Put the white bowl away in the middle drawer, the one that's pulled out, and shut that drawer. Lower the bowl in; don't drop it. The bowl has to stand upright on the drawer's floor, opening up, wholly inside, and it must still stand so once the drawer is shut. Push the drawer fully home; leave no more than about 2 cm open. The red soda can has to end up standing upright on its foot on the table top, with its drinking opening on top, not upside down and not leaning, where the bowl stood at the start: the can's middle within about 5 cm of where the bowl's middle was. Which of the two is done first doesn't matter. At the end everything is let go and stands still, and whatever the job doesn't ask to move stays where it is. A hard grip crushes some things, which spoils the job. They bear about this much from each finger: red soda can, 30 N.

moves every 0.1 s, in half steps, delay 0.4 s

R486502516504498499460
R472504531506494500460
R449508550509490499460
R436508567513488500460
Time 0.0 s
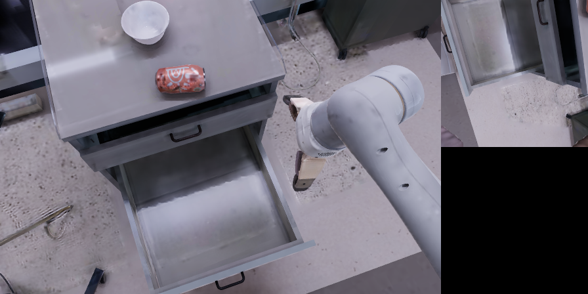C569 R529672318473595518509521403165e572629219

R420510578515484501460
R414512588517482500460
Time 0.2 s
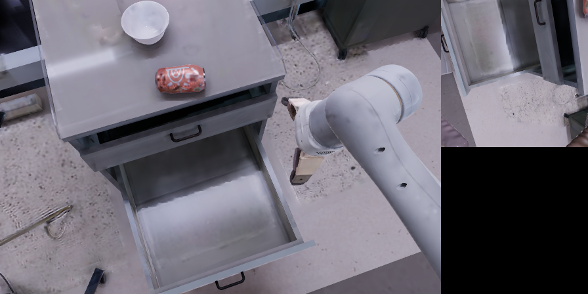C569 R527672320473594520510523403141e572630220

R407516590519480500469
R407516590517480500484
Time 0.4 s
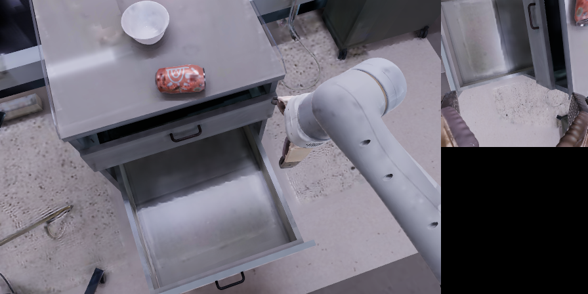C569 R522672326473593523514527405110e570630225

R409514591518482498495
R408516593518482498500
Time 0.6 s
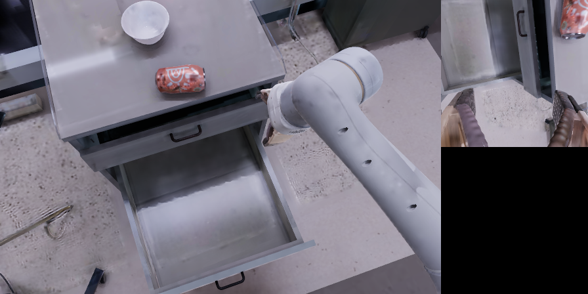C569 R515673335471592527519533408079e568631231

R409516591517482500500
R409518591517482500500
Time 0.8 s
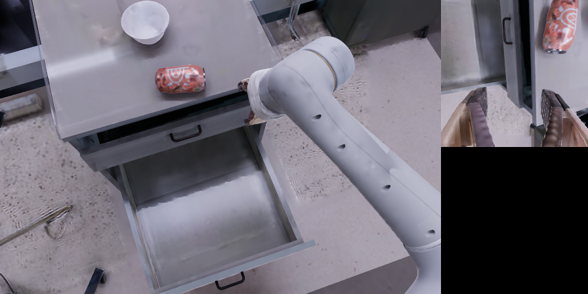C569 R506674345469590532525540412058e564633239

R409518591517482500500
R407518590517484500500
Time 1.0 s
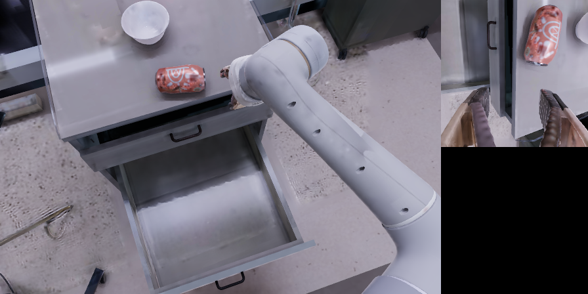C569 R497675354468587537531546417056e560635247

R413518584517484500500
R420518578515484499500
